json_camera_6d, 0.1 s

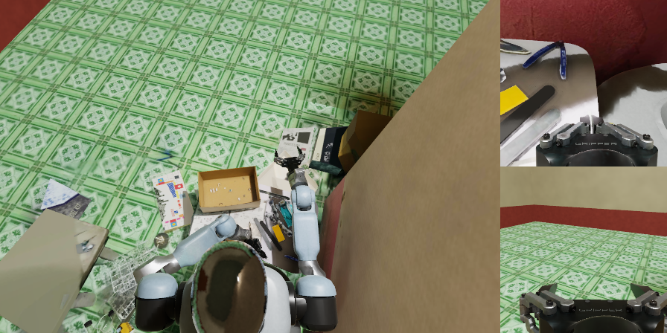R 176 -94 1285, -14 -75 65, 99 -15 5, 104. L 78 450 1300, 64 63 43, -40 76 -52, 5. Camera 1378, 0 -43 -90
{"right": {"position": [0.176, -0.094, 1.285], "rotation": [-0.061, -0.648, -0.759, 0.988, -0.149, 0.048], "gripper": 0.104}, "left": {"position": [0.078, 0.450, 1.300], "rotation": [0.656, -0.158, -0.738, -0.399, 0.757, -0.517], "gripper": 0.005}}

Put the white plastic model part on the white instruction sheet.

{"right": {"position": [0.176, -0.094, 1.285], "rotation": [-0.061, -0.648, -0.759, 0.988, -0.149, 0.048], "gripper": 0.104}, "left": {"position": [0.079, 0.440, 1.280], "rotation": [0.653, -0.159, -0.741, -0.401, 0.757, -0.516], "gripper": 0.000}}
